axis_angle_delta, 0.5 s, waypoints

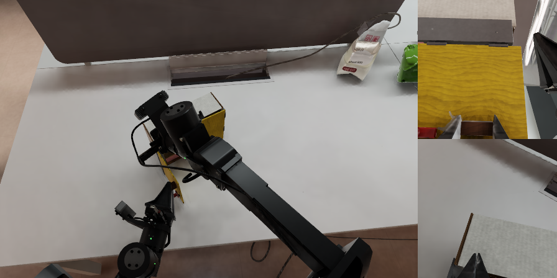R 519 100 203, 65 50 -56, 61 -79 0, 0. L 395 87 119, 96 -26 0, 0 2 100, 26. Camera 164 0 748, 51 -3 -86, -6 -100 0

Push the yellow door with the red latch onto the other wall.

right position: 1.7 1.1 -4.0; rotation: -0.60 0.77 0.22 1.6
left position: 0.0 0.0 -0.1; rotation: 0.03 0.99 -0.12 0.2; gripper: 1.4
